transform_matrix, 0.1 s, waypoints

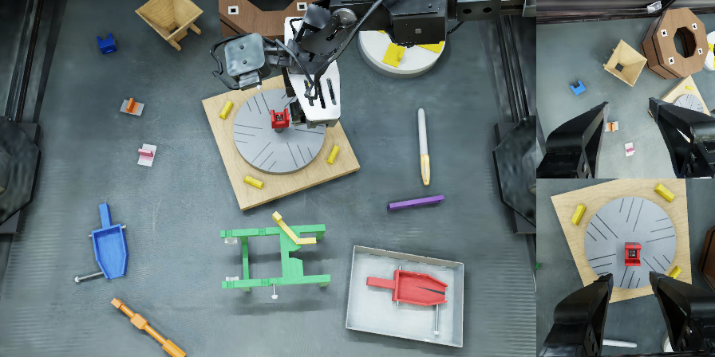R 75 -42 115, -4 23 -97, 99 16 0, 41. L 222 252 219, 40 -41 -82, -19 -91 37, 46. Camera -247 -8 722, 33 1 -94, 0 -100 0
right matrix: -0.155 0.987 -0.041 0.075 0.959 0.160 0.234 -0.042 0.237 -0.003 -0.971 0.115; gripper: 0.041
left matrix: 0.895 -0.190 0.403 0.222 -0.007 -0.910 -0.414 0.252 0.445 0.368 -0.816 0.219; gripper: 0.046

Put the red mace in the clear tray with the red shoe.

right matrix: -0.100 0.995 -0.017 0.077 0.959 0.101 0.265 -0.026 0.266 0.010 -0.964 0.113; gripper: 0.042
left matrix: 0.915 -0.134 0.380 0.230 0.024 -0.923 -0.383 0.258 0.402 0.360 -0.842 0.219
